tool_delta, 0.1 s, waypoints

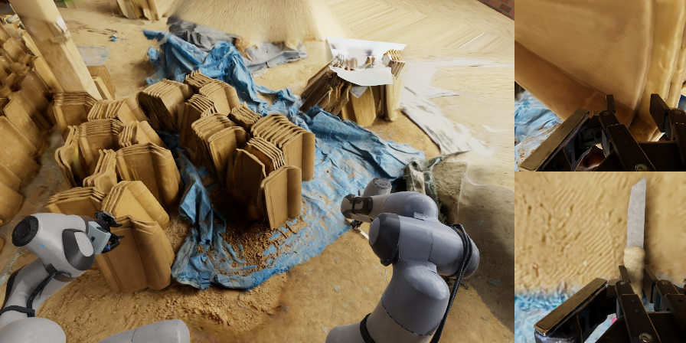R 480 1097 590, 1 100 -1, -80 0 -60, 19. L -505 804 417, 6 89 45, -33 -41 85, 41. Camera 1113, -1 75 66, 100 1 0

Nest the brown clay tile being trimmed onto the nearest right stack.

R500499501500500500481 L502497507492500505499
